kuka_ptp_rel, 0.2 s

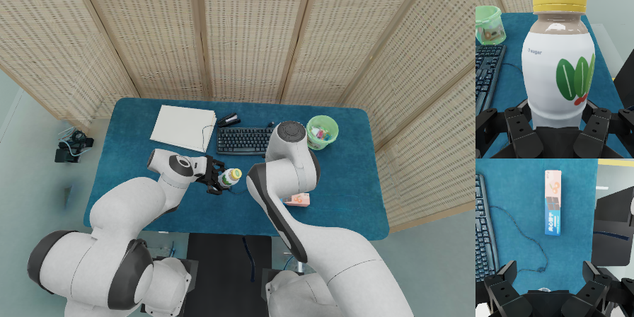R joints 23 -28 -4 -142 -2 113 63, 375 -120 320, -1 0 -100, -100 -5 1, 85. L joints -13 -8 4 -154 -74 128 93, 385 45 181, 4 -78 -62, -100 -4 -2, 52. Camera 65 -10 1181, 39 2 -92, 10 -99 2

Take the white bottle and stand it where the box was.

R: GRIP(84.8)
L: PTP_REL {A1 -0.03, A2 6.07, A3 0.50, A4 1.10, A5 -9.24, A6 -9.46, A7 9.17}
L: GRIP(12.0)
